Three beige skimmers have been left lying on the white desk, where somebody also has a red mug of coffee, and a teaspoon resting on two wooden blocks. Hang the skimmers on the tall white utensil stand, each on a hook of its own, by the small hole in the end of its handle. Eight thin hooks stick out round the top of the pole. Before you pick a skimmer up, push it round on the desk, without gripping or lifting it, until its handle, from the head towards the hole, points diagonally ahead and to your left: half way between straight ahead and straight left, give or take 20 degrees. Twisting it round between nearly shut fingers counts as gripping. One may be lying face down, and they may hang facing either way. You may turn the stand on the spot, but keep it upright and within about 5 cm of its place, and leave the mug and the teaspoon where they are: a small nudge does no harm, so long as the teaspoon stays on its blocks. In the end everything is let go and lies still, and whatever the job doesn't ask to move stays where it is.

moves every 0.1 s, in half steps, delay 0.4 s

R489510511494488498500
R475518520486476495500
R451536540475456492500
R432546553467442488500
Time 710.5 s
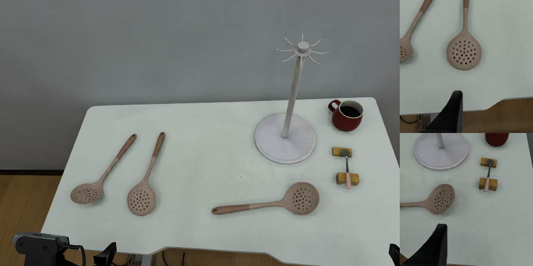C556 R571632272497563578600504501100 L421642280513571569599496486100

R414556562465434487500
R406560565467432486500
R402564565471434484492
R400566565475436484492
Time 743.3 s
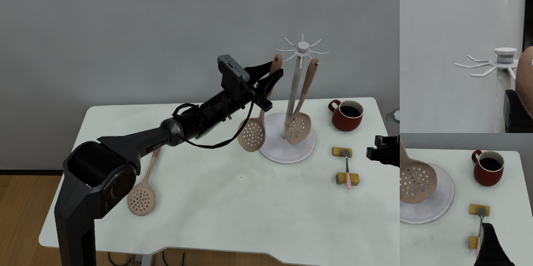C556 R577636325505566575600499494037 L525621369586487550550501414024

L500506500
L500504500
hold
hold
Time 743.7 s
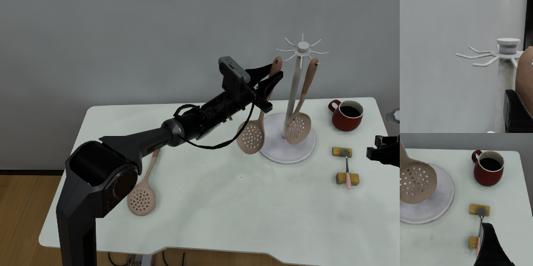C556 R577636325505566575600499494037 L525624370586489551551500414024

L502504500
L504506502
L508506503
L510504505
L513498507
L513494509
L515494511
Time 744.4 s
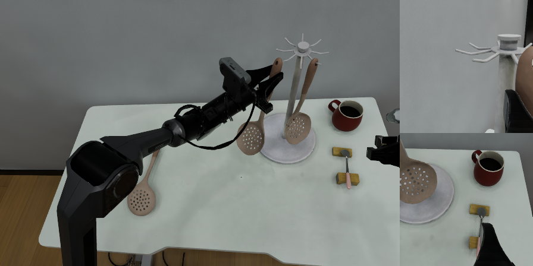C556 R577636325505566575600499494037 L526625370586490551551499414024

L517498513
L519502513
L519506513
L515508507
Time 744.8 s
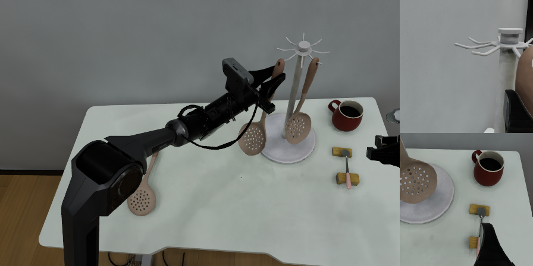C556 R577636325505566575600499494037 L528626371586490551551500414024

L512508503
L508510501
L508510499
L508512499
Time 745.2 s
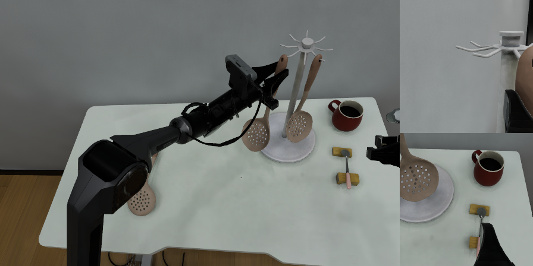C556 R577636325505566575600499494037 L530625373585488551551500414024

L508512499
L506510500
L504510500
L502512500
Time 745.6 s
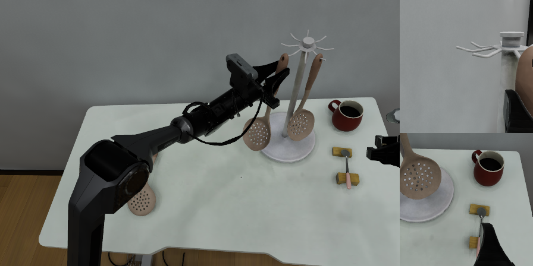C556 R577636325505566575600499494037 L530625373585488551551500414024

L502510500
L502510500
L502510500
L502510500
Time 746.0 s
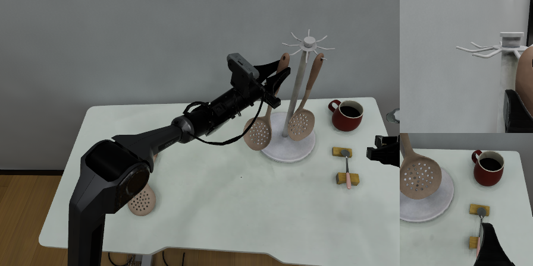C556 R577636325505566575600499494037 L530625373585488551551500414024

L500510500
L494508494
L485506491
L477504486
L469502484
L462484479
L454482477
L444480478
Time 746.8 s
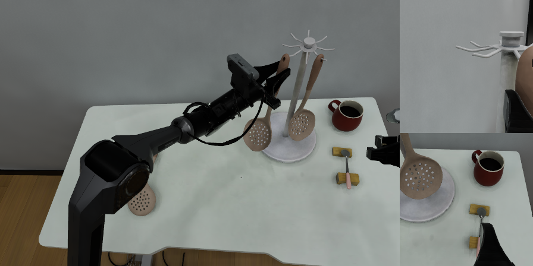C556 R577636325505566575600499494037 L530627372585490551551498414024

L438476478506500500490
L453476487508500499490
L469476494508500497490
L488478505508498495490
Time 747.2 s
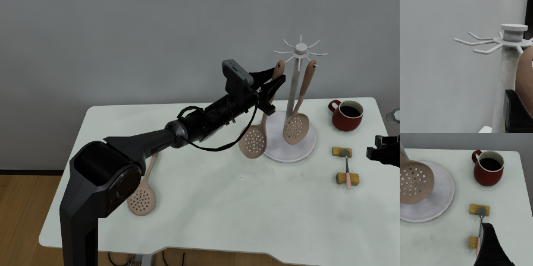C556 R577636325505566575600499494037 L526626368586492551550497414024

L499478510506498496490
L499478508506498496490
L496478506506498496490
L492480505506498496490
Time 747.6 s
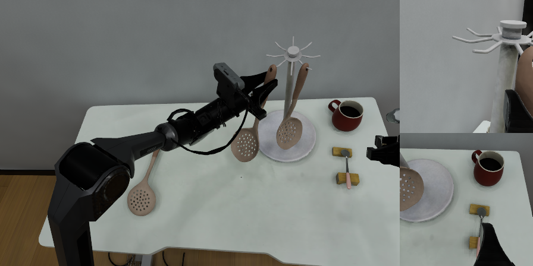C556 R577636325505566575600499494037 L522626366586493550550498413024

L490472505508500493490
L488462503509500491490
L488458503509500491490
L488458503509500491490
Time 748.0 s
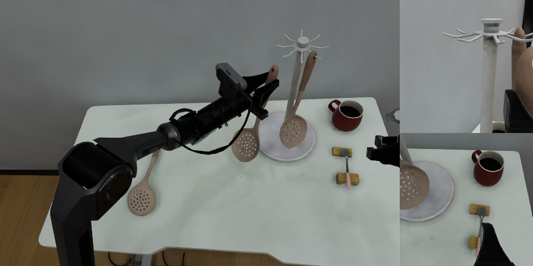C556 R577636325505566575600499494037 L523629367586495550550498414024

L490462503507500491490
L492470501508500493490
L496480500
L498490500
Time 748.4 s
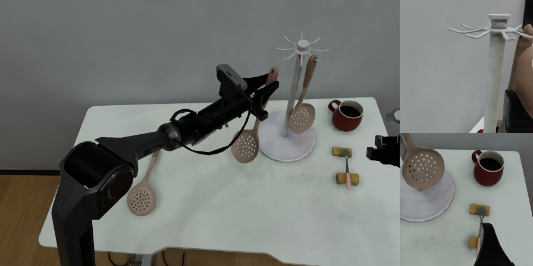C556 R577636325505566575600499494037 L523628367586494550550498414024

L500496502
hold
hold
hold
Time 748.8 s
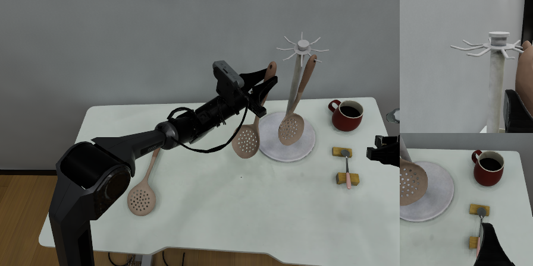C556 R577636325505566575600499494037 L522624367586490550550500413024

hold
hold
hold
hold
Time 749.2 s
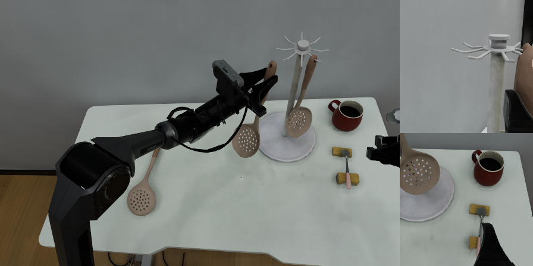C556 R577636325505566575600499494037 L522624367586490550550500413024

hold
hold
hold
hold
